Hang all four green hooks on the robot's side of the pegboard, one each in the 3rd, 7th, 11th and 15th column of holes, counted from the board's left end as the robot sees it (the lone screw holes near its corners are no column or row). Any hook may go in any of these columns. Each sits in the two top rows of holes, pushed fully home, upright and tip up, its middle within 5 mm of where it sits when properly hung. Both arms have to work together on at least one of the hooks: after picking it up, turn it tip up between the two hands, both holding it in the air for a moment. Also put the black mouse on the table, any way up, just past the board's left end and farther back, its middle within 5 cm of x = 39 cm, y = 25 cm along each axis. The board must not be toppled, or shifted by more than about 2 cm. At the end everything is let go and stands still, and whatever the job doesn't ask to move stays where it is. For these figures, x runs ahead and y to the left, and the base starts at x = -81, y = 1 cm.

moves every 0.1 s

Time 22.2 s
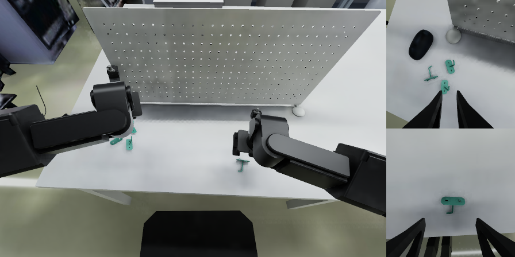C560 R542631302498600502599503483068e604580271 L446611327475591534595515529021e399559283

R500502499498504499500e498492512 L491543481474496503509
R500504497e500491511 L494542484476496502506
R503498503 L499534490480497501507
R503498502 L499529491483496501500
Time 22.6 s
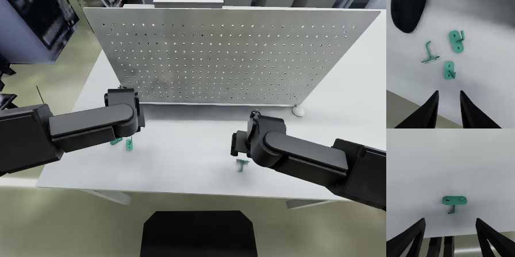C560 R541632301498600500598502481068e603579274 L444627320474597502594524526030e401561284

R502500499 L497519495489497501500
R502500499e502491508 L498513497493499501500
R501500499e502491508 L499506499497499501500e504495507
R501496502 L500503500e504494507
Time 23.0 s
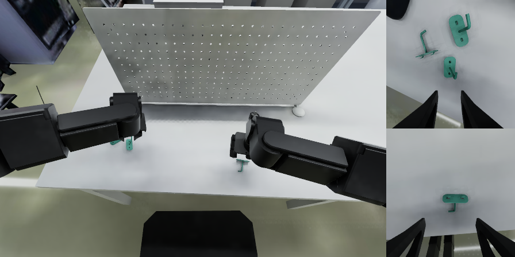C560 R540632301498600499598502482068e603578276 L444632317474596491593528525031e403561286

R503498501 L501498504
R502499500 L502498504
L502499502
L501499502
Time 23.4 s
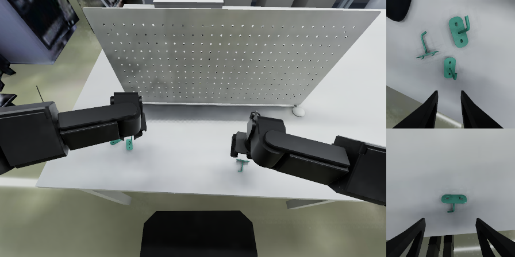C560 R541632301498600500598502482068e603577276 L444632318473596492593528524031e404560287

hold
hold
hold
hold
